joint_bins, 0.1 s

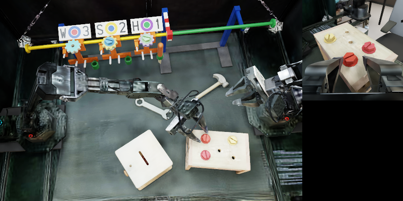R joints 4 -62 52 2 48 -62, -20 -241 260, -8 77 -63, -43 -59 -68, 37. L joints 4 33 -6 -85 45 106, -107 -149 151, -67 -65 -37, -69 72 -1, 36. Camera -309 23 1003, 37 -1 -93, -6 -100 -2

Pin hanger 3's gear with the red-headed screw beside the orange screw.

128 128 128 128 128 128 150 129 128 127 129 129 127 145
